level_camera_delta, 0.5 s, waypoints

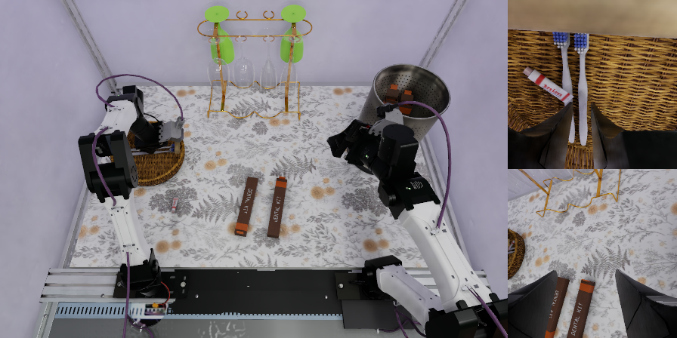R 222 683 481, -28 34 90, 88 46 10, 61. L -348 910 610, 23 97 11, 8 10 -99, 19. Camera 943, 0 86 50, 100 1 0

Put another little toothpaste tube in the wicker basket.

R356619468407494485501 L541435410502443498506
